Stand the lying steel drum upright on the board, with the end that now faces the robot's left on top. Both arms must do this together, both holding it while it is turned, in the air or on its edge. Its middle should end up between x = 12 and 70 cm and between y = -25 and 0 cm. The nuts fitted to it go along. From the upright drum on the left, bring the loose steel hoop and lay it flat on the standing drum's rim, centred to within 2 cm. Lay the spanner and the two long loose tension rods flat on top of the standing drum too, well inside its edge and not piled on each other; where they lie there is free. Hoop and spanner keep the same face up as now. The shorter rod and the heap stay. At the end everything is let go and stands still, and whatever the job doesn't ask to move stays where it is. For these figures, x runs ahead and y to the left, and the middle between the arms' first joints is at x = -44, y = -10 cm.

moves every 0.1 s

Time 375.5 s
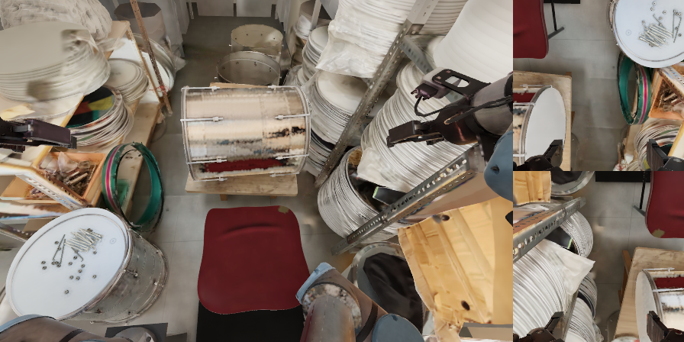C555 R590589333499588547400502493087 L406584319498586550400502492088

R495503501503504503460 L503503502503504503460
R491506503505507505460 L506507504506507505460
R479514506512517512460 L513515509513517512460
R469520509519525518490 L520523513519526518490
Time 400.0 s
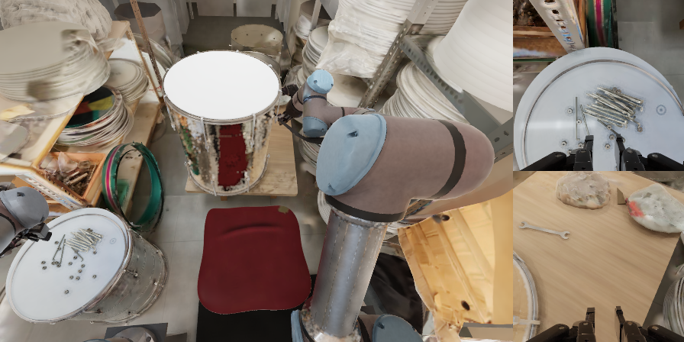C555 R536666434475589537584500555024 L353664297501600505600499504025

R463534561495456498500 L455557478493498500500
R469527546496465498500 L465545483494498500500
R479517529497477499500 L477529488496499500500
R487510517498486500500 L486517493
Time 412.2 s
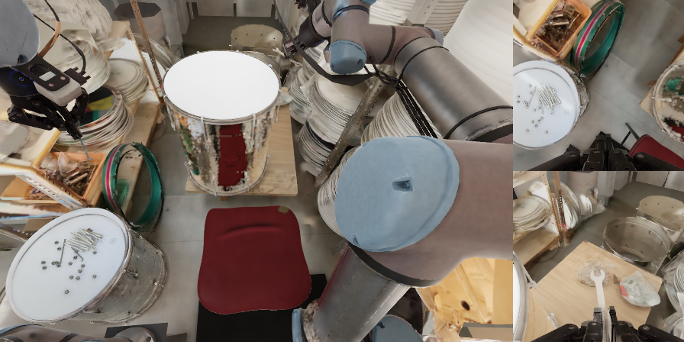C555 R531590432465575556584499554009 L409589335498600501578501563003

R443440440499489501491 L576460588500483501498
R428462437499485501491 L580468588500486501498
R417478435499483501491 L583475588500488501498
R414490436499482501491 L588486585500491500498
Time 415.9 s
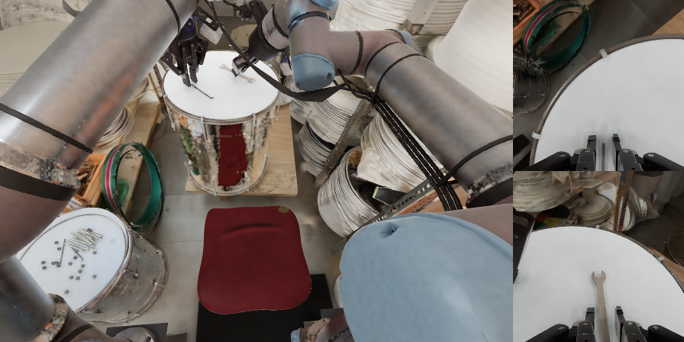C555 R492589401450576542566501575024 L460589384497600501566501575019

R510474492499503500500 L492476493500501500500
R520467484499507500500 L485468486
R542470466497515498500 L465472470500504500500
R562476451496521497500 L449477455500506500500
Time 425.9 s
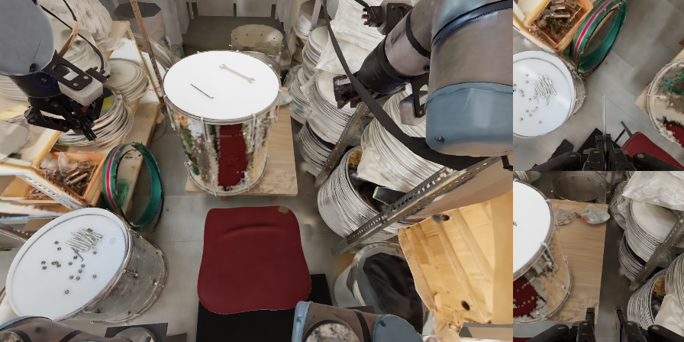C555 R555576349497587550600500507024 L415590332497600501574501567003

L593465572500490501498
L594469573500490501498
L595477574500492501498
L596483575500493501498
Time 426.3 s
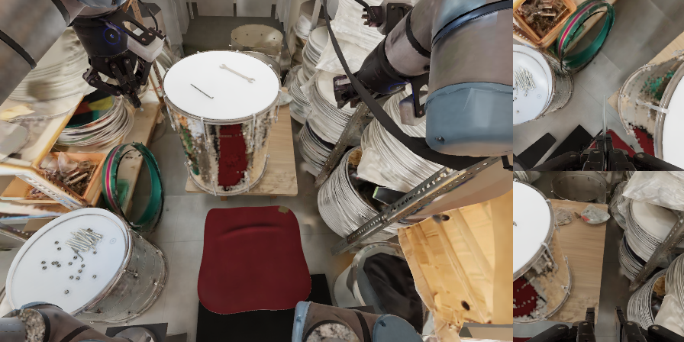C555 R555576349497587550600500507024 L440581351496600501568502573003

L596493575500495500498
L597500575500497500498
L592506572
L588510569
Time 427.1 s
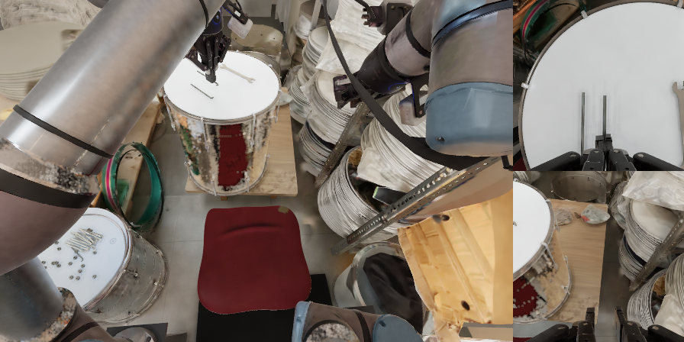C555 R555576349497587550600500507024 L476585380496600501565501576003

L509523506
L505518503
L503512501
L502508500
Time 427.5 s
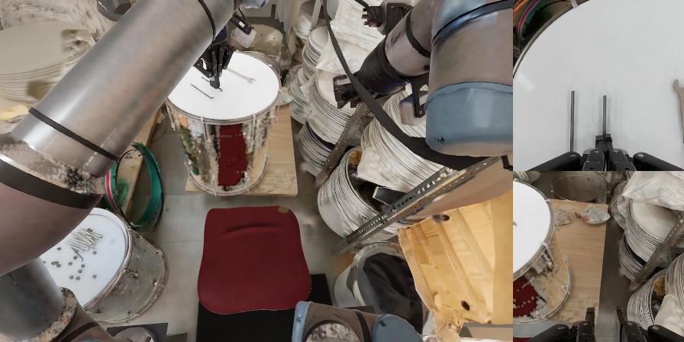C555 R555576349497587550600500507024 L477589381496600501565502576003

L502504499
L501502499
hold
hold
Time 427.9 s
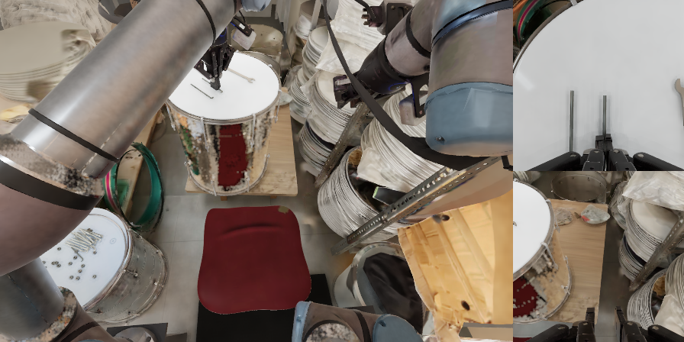C555 R555576349497587550600500507024 L477590381496600501565502576003

hold
L501500500500500500516
L501500500500500500516
L501500500500500500516
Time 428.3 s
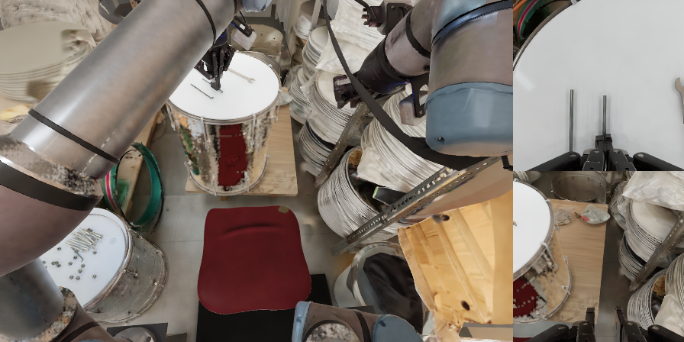C555 R555576349497587550600500507024 L478590381496600501565502576009

L500500500500500500516
hold
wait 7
L500492500
L500484500
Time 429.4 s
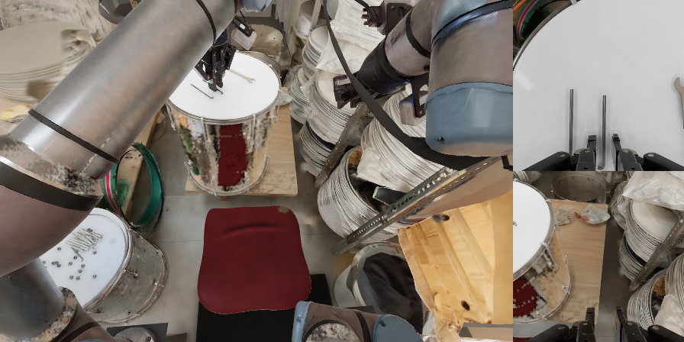C555 R555576349497587550600500507024 L478590381496600501565502576019

L491474492500501500500
L483468485500502500500
L463473468500505500500
L445477452500507500500
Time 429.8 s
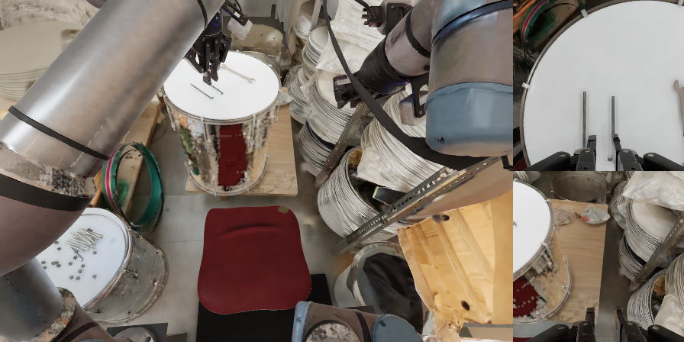C555 R555576349497587550600500507024 L474583377496600501567501574019

L429484438500510500500
L419491429499511500500
L414499424499512499500
L411505422499512499500
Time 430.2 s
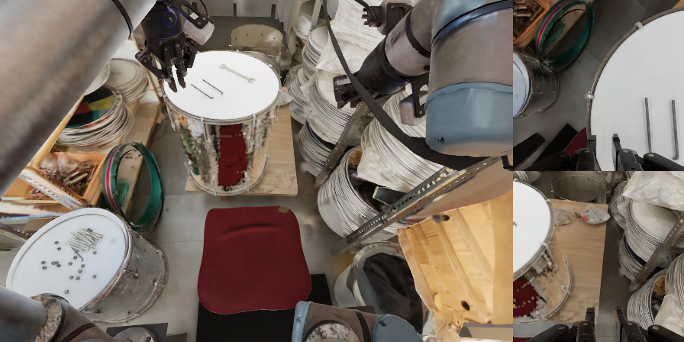C555 R555576349497587550600500507024 L455580362497600501573502568019

L409514422499512499500
L409521423500512499500
L409531426500512499500
L410538428500513499500
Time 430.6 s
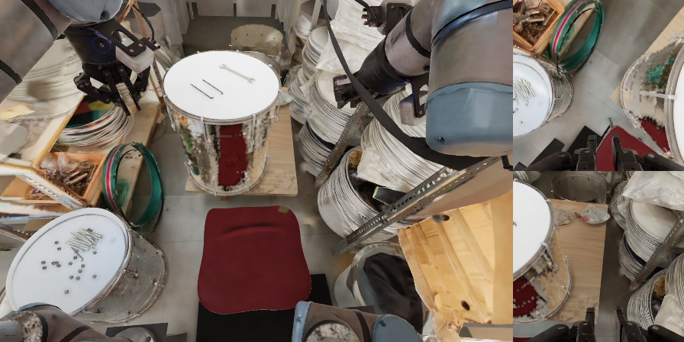C555 R555576349497587550600500507024 L433584344498600501580501561019

L411545430500513500500
L412549431499513500500
L413552431499512500500
L413553431499512499500
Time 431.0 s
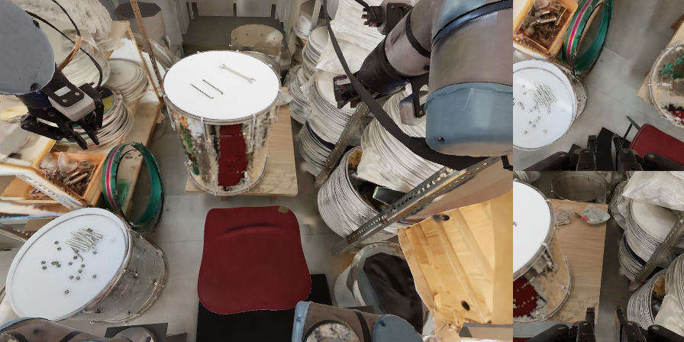C555 R555576349497587550600500507024 L411595327498600501586501552019

L413553432499512499500
L414553432500512499500
L414553432500512499500
L414553432500512499500
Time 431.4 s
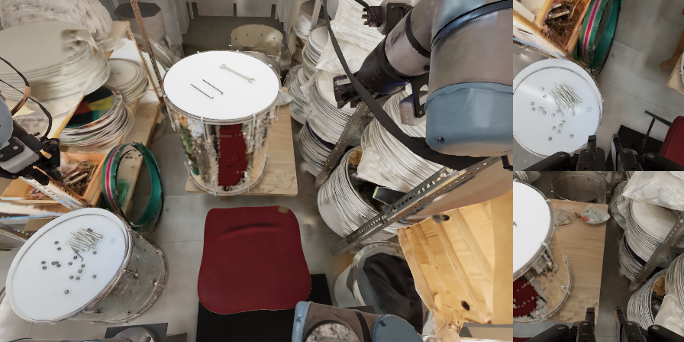C555 R555576349497587550600500507024 L390608312499600501590501543019

L414554432500512499500
L413555433499512500500
L414558436499512500500
L414561438499511500500
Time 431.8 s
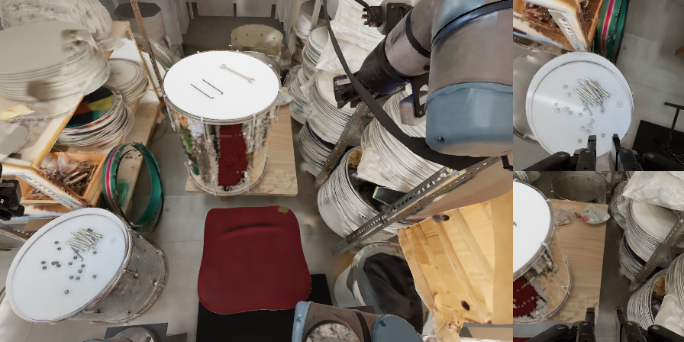C555 R555576349497587550600500507024 L369620296499600501594501534019

L415567444499511499500
L416572448499510499500
L418579455500510499500
L420583460500509499500
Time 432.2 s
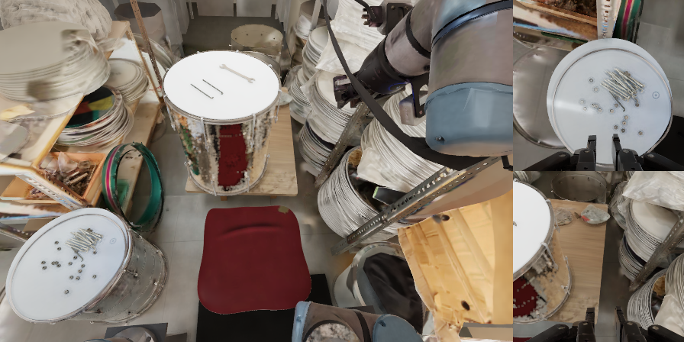C555 R555576349497587550600500507024 L349637284500600500597500525019

L422589467500509499500
L425592471500508500500
L431588476499507500500
L438584480499506500500
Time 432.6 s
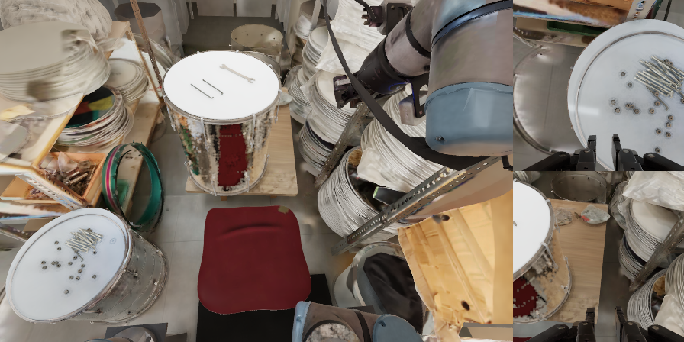C555 R555576349497587550600500507024 L332655278500600500598500519019

L451568484499505500500
L462554488499504499500
L475536492
L485522495
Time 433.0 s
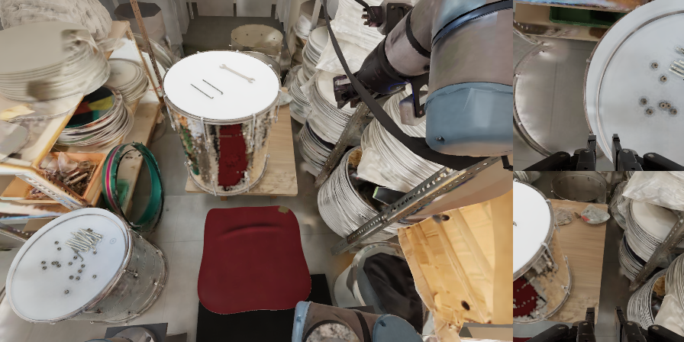C555 R555576349497587550600500507024 L320672274500600499599500515019

L491511498
L496506499
L498503500
hold
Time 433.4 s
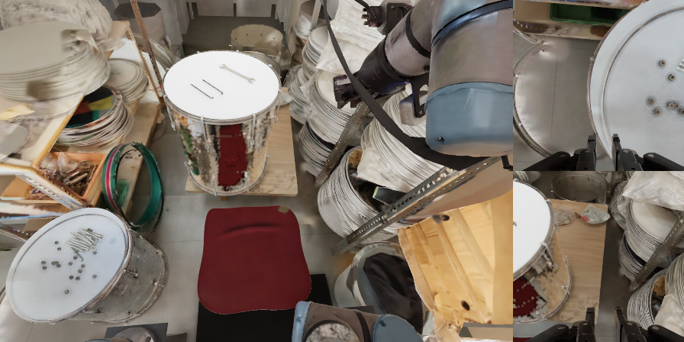C555 R555576349497587550600500507024 L319674274501600499599499514019

hold
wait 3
L501505504
L500512507
L500527515
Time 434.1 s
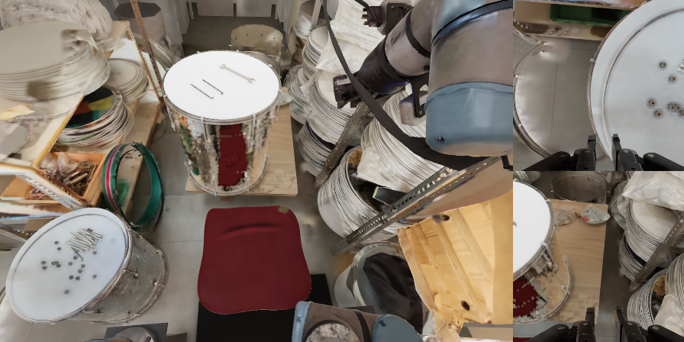C555 R555576349497587550600500507024 L318675275501600499599499515019

L499541521
L499546521
L500546518
L500540512
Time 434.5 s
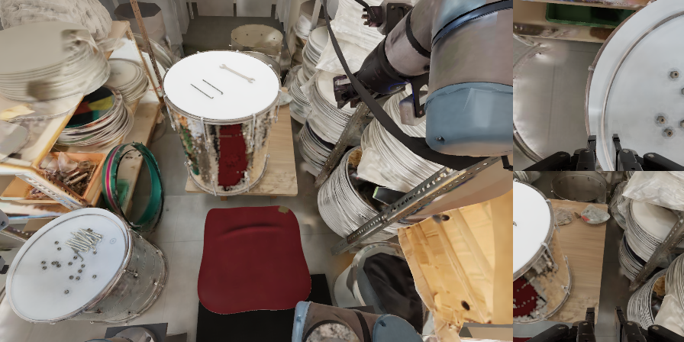C555 R555576349497587550600500507024 L318685280501600499599499515019

L501533507
L501525504
L501518502
L501512501
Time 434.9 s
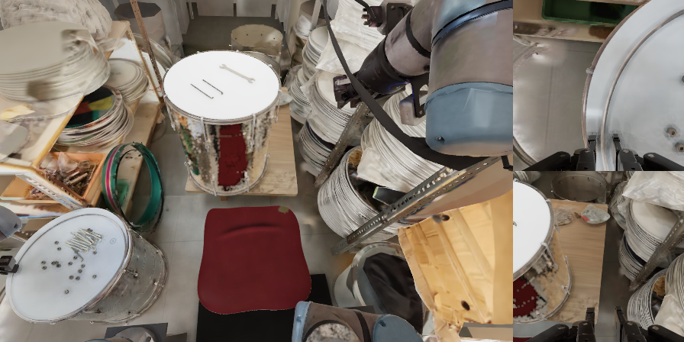C555 R555576349497587550600500507024 L318691281501600499599499515019

L501507500
L501504500
L501502499
hold
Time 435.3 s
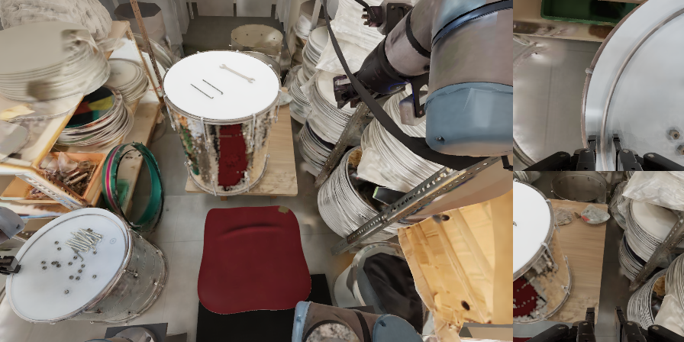C555 R555576349497587550600500507024 L318692281501600499599499515019

hold
hold
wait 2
L500500500501500501482
L500501500501500501482
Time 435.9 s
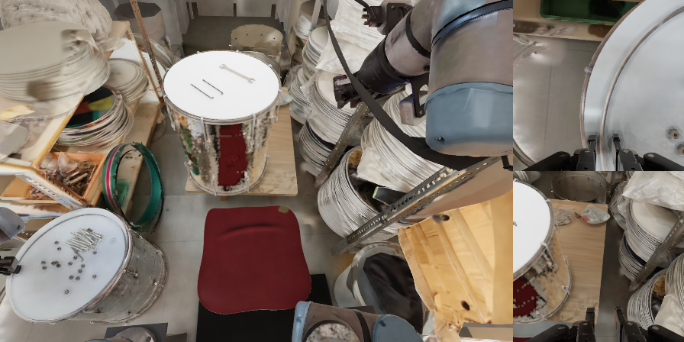C555 R555576349497587550600500507024 L318693281501600499599499514019

L500501501501500501482
hold
L499500501500500500495
hold
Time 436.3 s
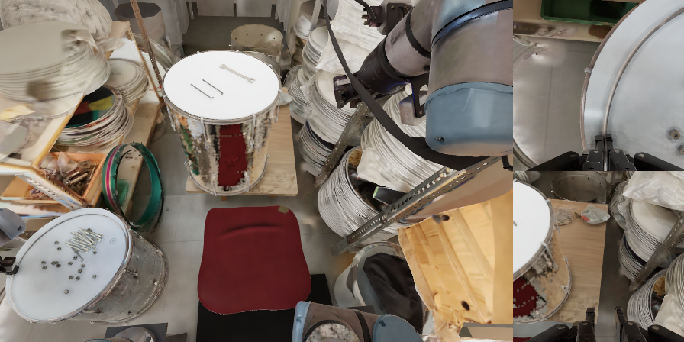C555 R555576349497587550600500507024 L318693281500600500599500514004

L500494500
L500489500
L500476500
L499465501
L499462501
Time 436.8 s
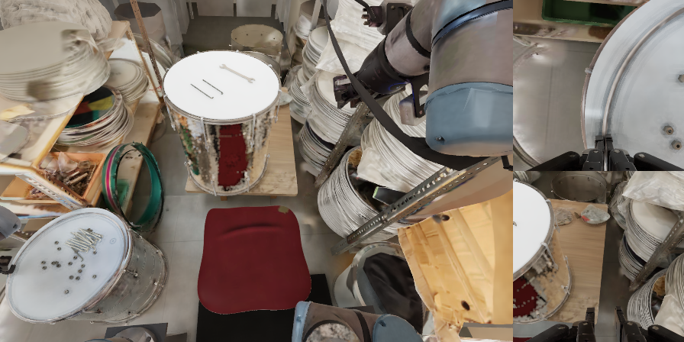C555 R555576349497587550600500507024 L318690281501600500599500514004

L499463501
L499472500
L500481500
L500489500
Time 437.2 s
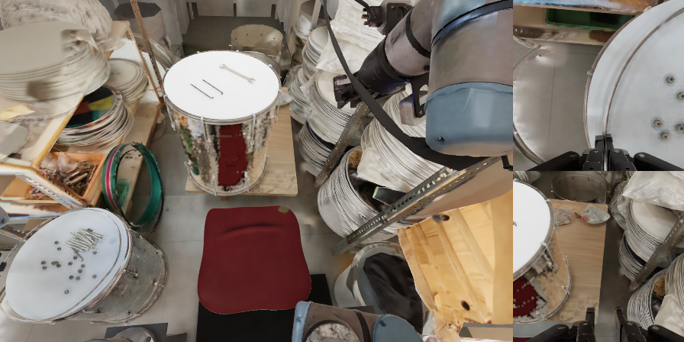C555 R555576349497587550600500507024 L318682281501600500599500514004

L500494500
L499496500
L499498501
L499498501
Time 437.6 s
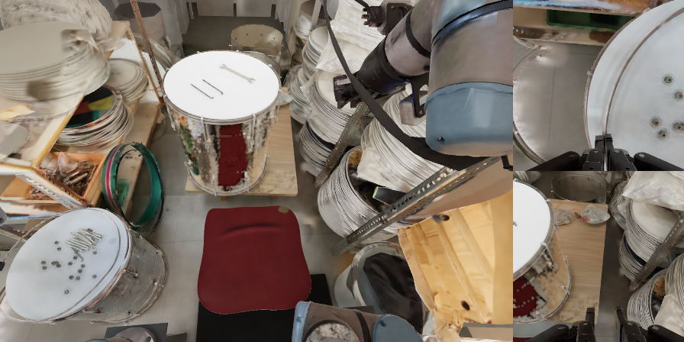C555 R555576349497587550600500507024 L318681281500600500599500514004

hold
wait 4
L503493500
L506486500
L515466501
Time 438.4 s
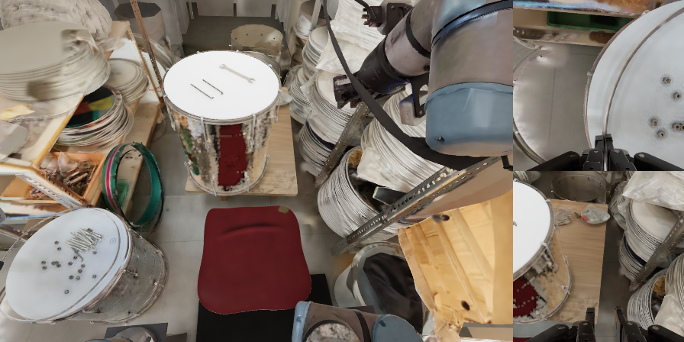C555 R555576349497587550600500507024 L319679281500600500599500514004

L522449501
L531430503
L537416504500499500497
L543408506500498500497
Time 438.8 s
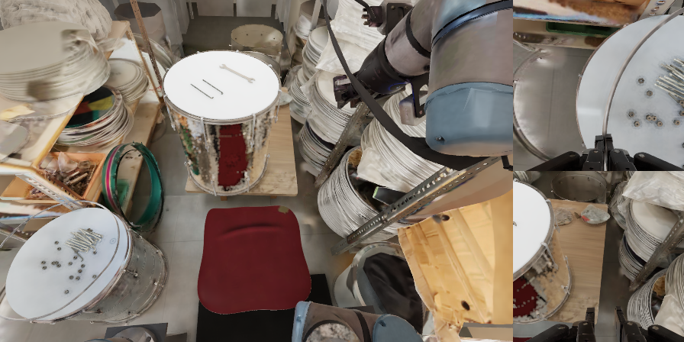C555 R555576349497587550600500507024 L325664282500600500599500515004

L547404508500497500497
L551403510500496500497
L553403512500495501497
L555404514500494501497
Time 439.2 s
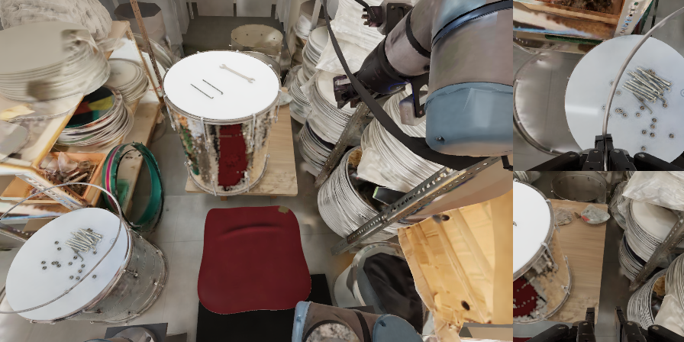C555 R555576349497587550600500507024 L337641285500600500598500518004

L556404515500494501497
L557405516501494501497
L557405517501493501497
L559407520501493501497
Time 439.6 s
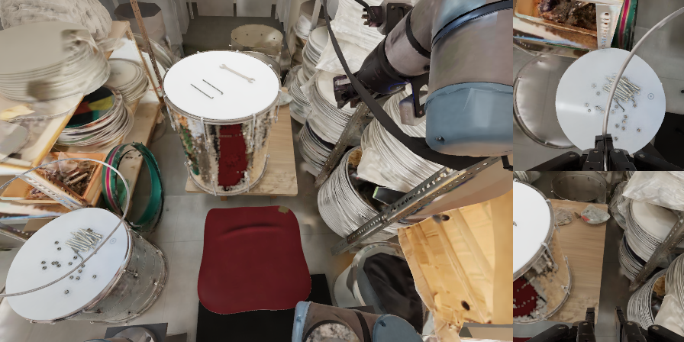C555 R555576349497587550600500507024 L350618289499600500597501523004

L561409523501493501497
L564414529500493501497
L567418534500493501497
L570426542500493501497
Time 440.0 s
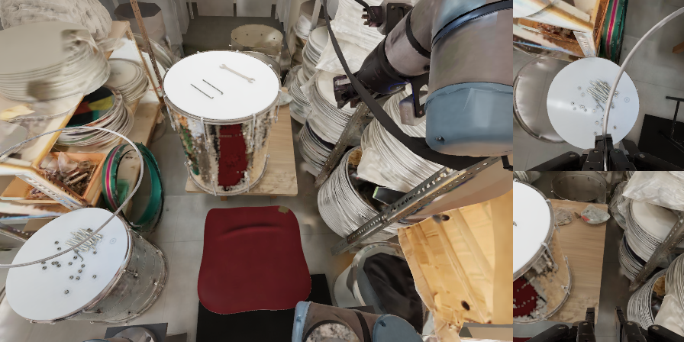C555 R555576349497587550600500507024 L365597296498600501596501529004

L573433548500493501497
L575444556500494501497
L577452562500494500497
L578463569500494500497
